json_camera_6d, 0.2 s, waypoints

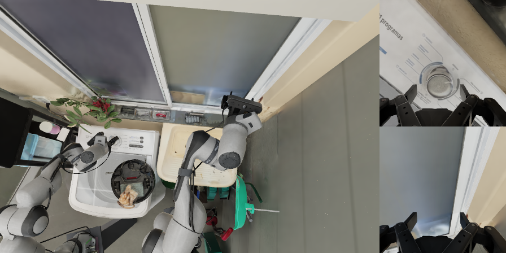R 221 -129 868, 29 -68 68, 95 32 -8, 88. L -548 113 1460, 5 -17 98, 76 -63 -15, 88. Camera 1496, 0 -23 -97
{"right": {"position": [0.221, -0.129, 0.868], "rotation": [0.158, -0.665, -0.730, 0.945, 0.316, -0.084], "gripper": 0.088}, "left": {"position": [-0.548, 0.113, 1.460], "rotation": [-0.643, -0.760, -0.096, 0.764, -0.628, -0.147], "gripper": 0.088}}

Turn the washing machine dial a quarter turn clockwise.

{"right": {"position": [0.222, -0.129, 0.868], "rotation": [0.158, -0.665, -0.730, 0.945, 0.316, -0.084], "gripper": 0.088}, "left": {"position": [-0.545, 0.106, 1.480], "rotation": [-0.637, -0.763, -0.106, 0.769, -0.621, -0.152], "gripper": 0.088}}
